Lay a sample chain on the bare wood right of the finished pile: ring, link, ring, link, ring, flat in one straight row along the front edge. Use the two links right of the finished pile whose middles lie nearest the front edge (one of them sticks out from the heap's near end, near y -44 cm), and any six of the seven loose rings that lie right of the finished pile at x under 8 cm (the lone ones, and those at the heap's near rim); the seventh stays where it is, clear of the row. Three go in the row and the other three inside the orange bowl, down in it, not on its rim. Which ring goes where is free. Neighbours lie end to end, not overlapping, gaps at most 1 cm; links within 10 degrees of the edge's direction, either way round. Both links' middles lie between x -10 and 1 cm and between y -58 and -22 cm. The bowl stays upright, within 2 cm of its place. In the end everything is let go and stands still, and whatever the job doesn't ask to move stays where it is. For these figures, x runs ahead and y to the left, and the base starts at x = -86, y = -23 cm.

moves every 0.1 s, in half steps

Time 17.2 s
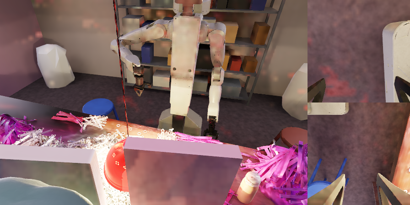C535 R473702564501600500472500404042e423638660 L638833565503598481408510538089e642689636 E500529

B518510500
B518510500
B518510500
B518509500
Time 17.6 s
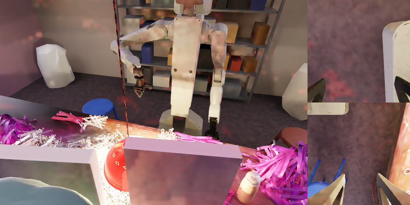C535 R475702560501600500472500404042e425638655 L639833561503598481408510538089e643689631 E500529

B518509500
B519509500
B519510500
B519510500
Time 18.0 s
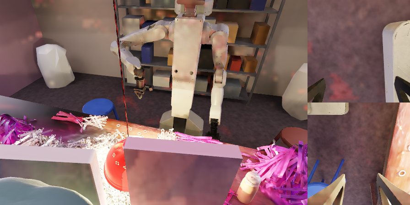C535 R475702555501600500472500404042e425638650 L640833556503598481408510538089e644689626 E500529

B518510500
B518510500
B518510500
B518510500
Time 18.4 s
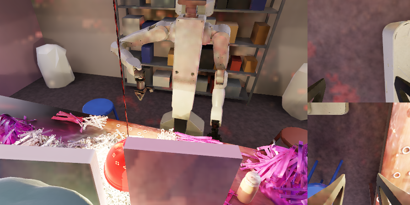C535 R476702550501600500472500404042e426638645 L641833551503598481408510538089e645689621 E500529

B518510500
B518509500
B518509500
B518509500
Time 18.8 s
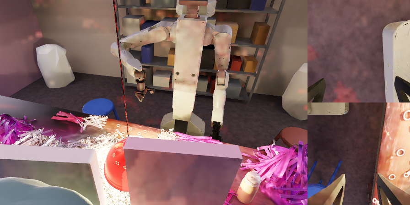C535 R477702545501600500472500404042e427638640 L642833546503598481408510538089e646689616 E500529

B518510500
B518510500
B518510500
B519510500
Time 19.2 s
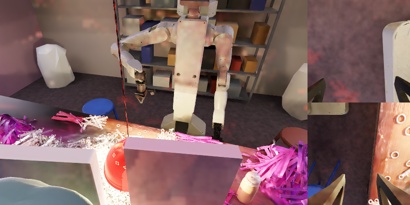C535 R478702540501600500472500404042e428638635 L643833541503598481408510538089e647689611 E500529

B519509500
B519509500
B518509500
B518510500
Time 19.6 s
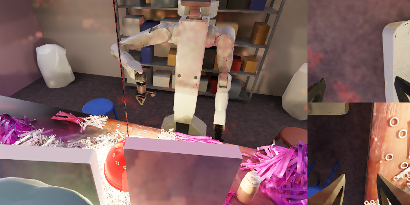C535 R479702535501600500472500404042e429638630 L644833536503598481408510538089e648689606 E500529

B518510500
B518510500
B518510500
B518510500
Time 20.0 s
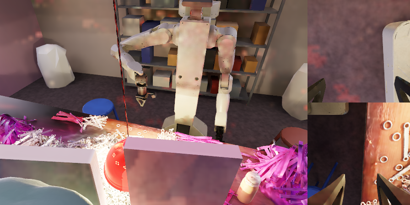C535 R480702530501600500472500404042e430638626 L645833531503598481408510538089e649689601 E500529

B518510500
B518510500
B518509500
B518509500
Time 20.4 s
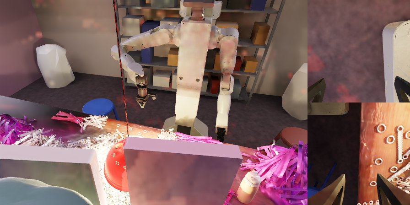C535 R481702525501600500472500404042e431638621 L646833526503598481408510538089e650689596 E500529

B518509500
B518510500
B519510500
B519510500
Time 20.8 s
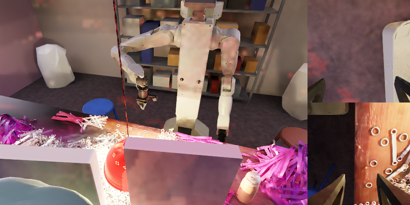C535 R482702520501600500472500404042e432638616 L647833521503598481408510538089e651689591 E500529

B519510500
B518510500
B518510500
B518509500
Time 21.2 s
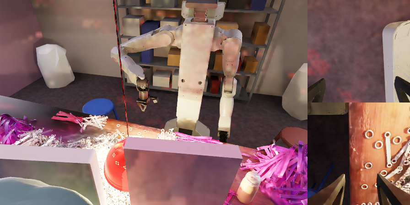C535 R483702515501600500472500404042e433638611 L648833516503598481408510538089e652689586 E500529

B518509500
B518509500
B518510500
B518510500
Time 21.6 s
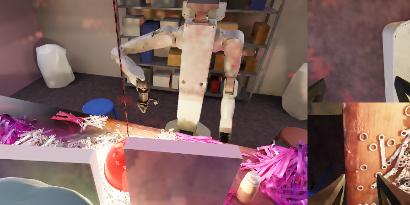C535 R484702510501600500472500404042e434638606 L649833511503598481408510538089e653689581 E500529

B518510500
B518510500
B519510500
B519509500
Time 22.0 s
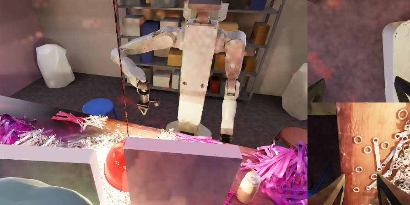C535 R485702505501600500472500404042e435638601 L650833506503598481408510538089e654689577 E500529

B514507500
B510505500
B505503500
hold
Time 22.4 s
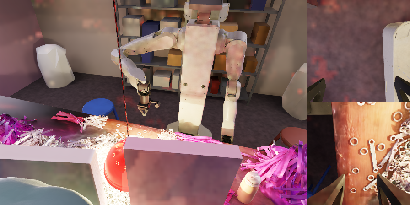C535 R486702502501600500472500404042e436638598 L650833503503598481408510538089e654689574 E500529

L501504504
hold
R499526504500500500512
R498550509499502498512
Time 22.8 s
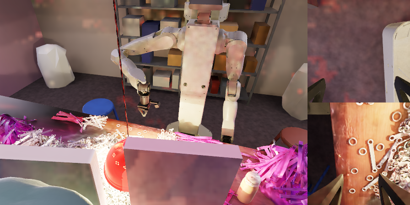C535 R485704502500600498472498404049e437639599 L650833503503598481408510538089e654689573 E500529

R499584517501502496508
R501606525503504495500
R501616527503504495500e553560539
R501614525500504494500e557562540
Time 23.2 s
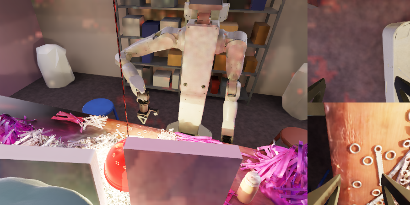C535 R484724505503600498471499404053e443647604 L650833503503598481408510538089e654689573 E500529

R507602523500504494500
R504588520
R498564509502502501500
R496548501
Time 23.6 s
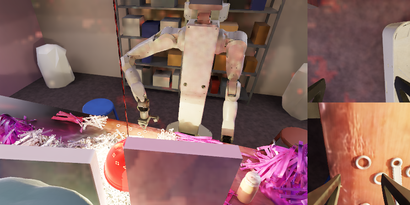C535 R485740509504600500469501405053e450654608 L650833503503598481408510538089e654689573 E500529

R498536494499502502500
R498534494499500504500
R497520497
R501508498e513514501
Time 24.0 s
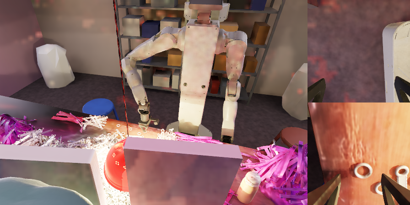C535 R485745509502600500469500405053e453657607 L650833503503598481408510538089e654689573 E500529

Re509510504
hold
R504504505
R502504506
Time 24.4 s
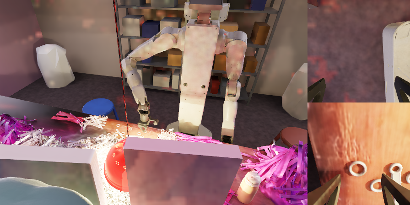C535 R484744507501600499468499405053e453658607 L650833503503598481408510538089e654689573 E500529

R501504502
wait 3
R500508500
R501514502501502502500
R501518504
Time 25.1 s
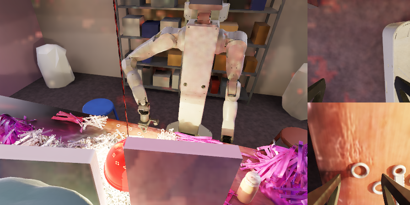C535 R485746508502600500469500405053e454659607 L650833503503598481408510538089e654689573 E500529

R501514504
R498514501
R498516499
R498514499e516518504
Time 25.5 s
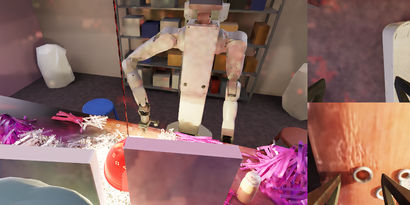C535 R485748509501600500468500405053e455660608 L650833503503598481408510538089e654689573 E500529

R499514498e518518505
R502518499
R499516502
R499516502
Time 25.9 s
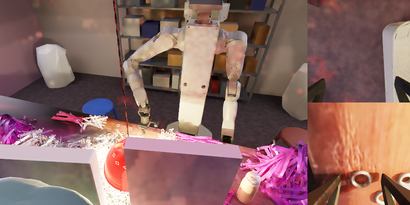C535 R485750508501600500468500405053e458662608 L650833503503598481408510538089e654689573 E500529

R500518500
R500500500
R500500500
hold
hold
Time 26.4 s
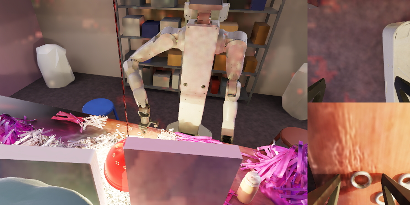C535 R485750508501600500468500405054e458662608 L650833503503598481408510538089e654689573 E500529

R496504501501500502460
R494504502501500502460
R495502497499500502473
R495502495499500502488
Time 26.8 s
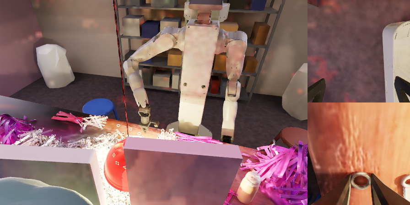C535 R485750509501600501468501405026e457662608 L650833503503598481408510538089e654689573 E500529

R495484495499500502488
R495468497498500501488
R519450501
R543446504
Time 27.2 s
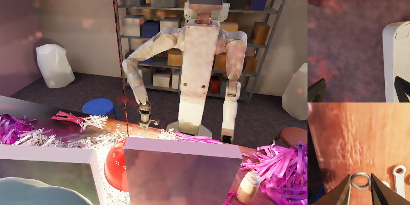C535 R487743508500600499468499405026e457661608 L650833503503598481408510538089e654689573 E500529

R573470502e522526498
R587498500e547548497
R571522494
R546532495
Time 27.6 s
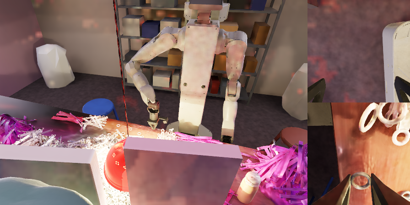C535 R502744510502600500469501405026e463666608 L650833503503598481408510538089e654689573 E500529

R511534495
R491534492e537528506
R497520497e531522508
R509510502
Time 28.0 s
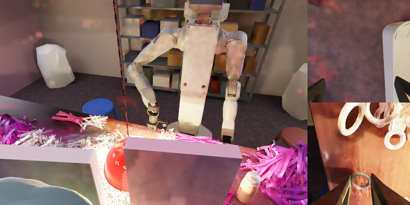C535 R500748508499600498468498405026e467670609 L650833503503598481408510538089e654689573 E500529

R511506509
R501504504
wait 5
R502502499
R504502499
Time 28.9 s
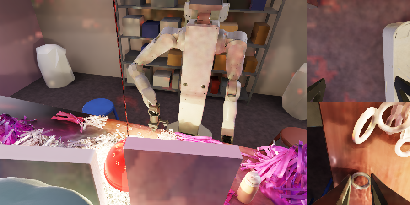C535 R502748509501600500468500405026e468670609 L650833503503598481408510538089e654689573 E500529

R504506499
R502510499e524518505
R501510498e529520508
R506512498
R508512506502500499515
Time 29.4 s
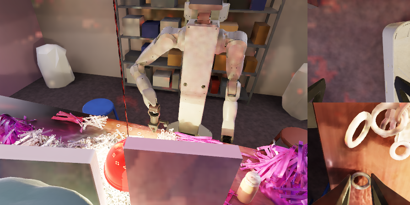C535 R502749508501600499468499405027e472672610 L650833503503598481408510538089e654689573 E500529

R501508504502500501515
R498504501501500502512
R498504501
R498504501
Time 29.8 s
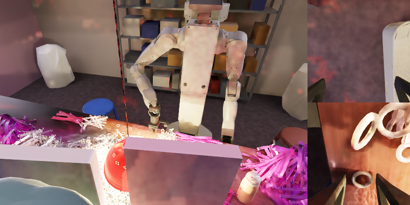C535 R502750509501600500468500405039e471672610 L650833503503598481408510538089e654689573 E500529

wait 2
R498478499
R498454499
R463446488499492498487e475484501
R421452473498486499487e458476491
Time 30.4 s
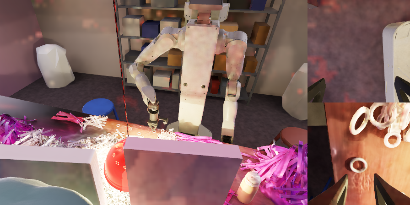C535 R498741506502600499471500404030e468670609 L650833503503598481408510538089e654689573 E500529

R393478466499482498492
R384496465501478498500
R380504459499480498500
R381502455497480497500
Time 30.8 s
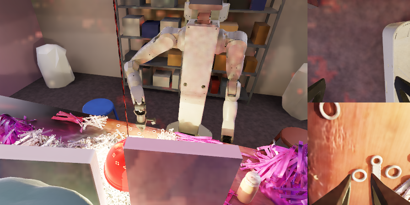C535 R477740500505600500486501401026e459665605 L650833503503598481408510538089e654689573 E500529

R418516469498486501500
R449530481499492504500
R485538492
R502542499501498502500
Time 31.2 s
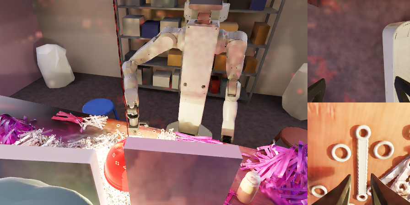C535 R467745497503600500491500400026e456664601 L650833503503598481408510538089e654689573 E500529

R502526499
R503510497
R498502494
R498500494
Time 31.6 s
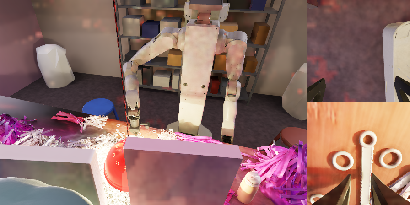C535 R468748497503600500491501400026e458665601 L650833503503598481408510538089e654689573 E500529

R498500494
hold
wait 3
R499504496
R496504493501500502500
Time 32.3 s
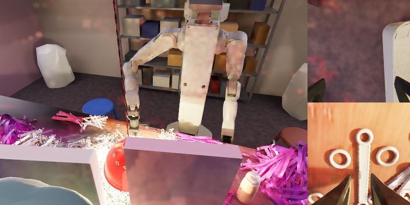C535 R467747496502600500491500400026e457665601 L650833503503598481408510538089e654689573 E500529

R496510493
R499518496
R502522501501500502500
R504518501
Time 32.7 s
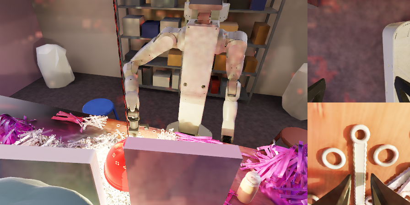C535 R466750495500600500491500400026e458666600 L650833503503598481408510538089e654689573 E500529

R504510501500500500480
R502506499500500500480
R502506499500500500491
R501504498500500500492
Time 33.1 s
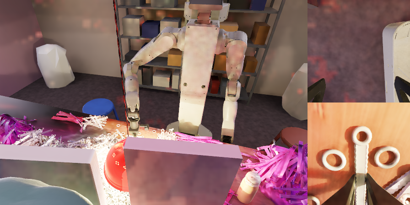C535 R466750495500600500492500400014e458667599 L650833503503598481408510538089e654689573 E500529

R501504498500500500492
R502506499500500500492
R502484501
R502462501
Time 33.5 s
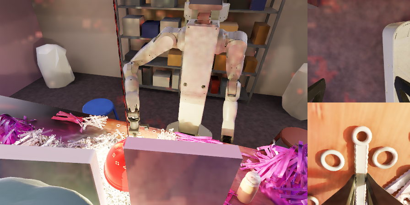C535 R467749495500600500492500400014e458666600 L650833503503598481408510538089e654689573 E500529

R513446530500508500490
R514446556500516500490
R517472560504512499490
R526500570506512498490
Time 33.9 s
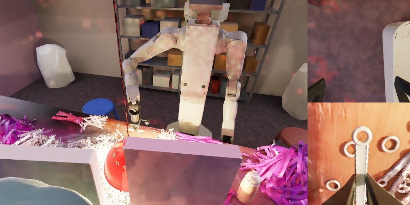C535 R468740502499600499483498401014e456661607 L650833503503598481408510538089e654689573 E500529

R525508559504514499490
R528508569503516497490
R523508560503516497490
R529518558503514497490
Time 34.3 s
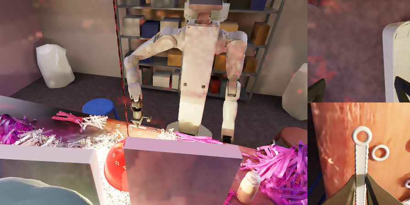C535 R471741512499600500473500404014e459658616 L651833503503598481408510538089e654689574 E500529

R533528551502514499490
R535536529502508499490
R533542514e516518499
R527528494e509520489
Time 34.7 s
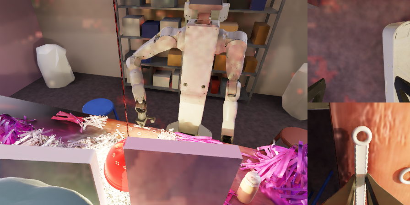C535 R479749518501600501469502405014e463660619 L650833503503598481408510538089e654689573 E500529

R518512482
R508502485
R504500493
hold
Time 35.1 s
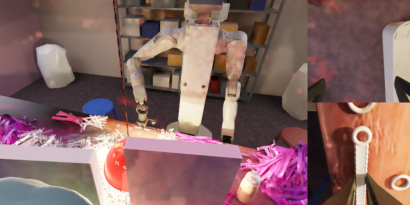C535 R480749515500600499469499405014e464662618 L650833503503598481408510538089e654689573 E500529

hold
hold
hold
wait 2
R508504498
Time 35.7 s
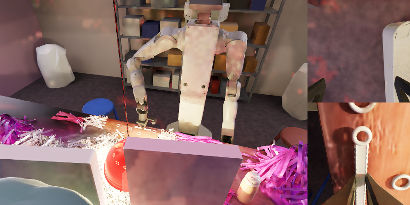C535 R480749515500600500468500405014e464662618 L650833503503598481408510538089e654689573 E500529

R513506496
R513506496
R506502492
R500502494498502499514
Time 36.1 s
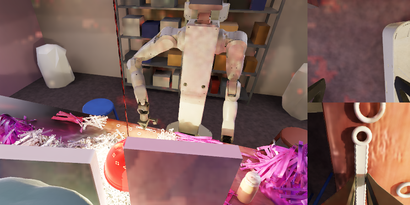C535 R483750516500600501468501405015e465663617 L650833503503598481408510538089e654689573 E500529

R498500494498502499514
R501502496498500501511
R501502498
hold
